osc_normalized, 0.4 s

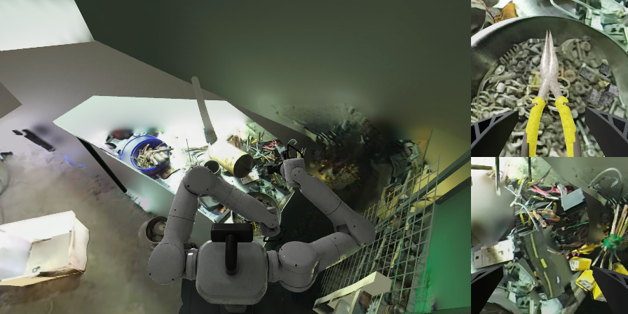R 468 -215 223, 59 6 -81, 14 -99 3, 89. L 289 -105 85, 45 10 -89, 22 -97 0, 75. Camera -177 -29 1273, 56 3 -83, 2 -100 -2

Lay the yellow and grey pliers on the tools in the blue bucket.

[0.000, 0.000, 0.000, 0.000, 0.000, 0.000, -0.99, 0.009, 0.008, -0.099, 0.000, 0.012, 0.014, -0.67]
